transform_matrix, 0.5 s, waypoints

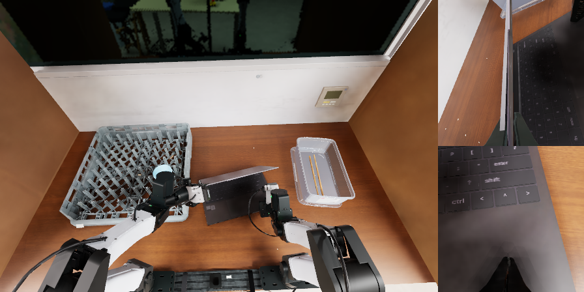R 284 -223 24, 70 6 -71, 8 -100 0, 0. L 295 31 162, 48 -79 -39, -78 -18 -60, 5. Camera -62 -15 852, 63 -1 -78, -4 -100 -2
right matrix: 0.710 0.083 0.699 0.284 0.056 -0.997 0.061 -0.223 0.702 -0.004 -0.712 0.024; gripper: 0.000
left matrix: -0.406 -0.776 0.482 0.295 -0.591 -0.180 -0.787 0.031 0.697 -0.604 -0.385 0.162; gripper: 0.005

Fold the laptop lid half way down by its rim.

left matrix: -0.411 -0.771 0.487 0.293 -0.598 -0.176 -0.782 0.031 0.689 -0.612 -0.388 0.160; gripper: 0.000
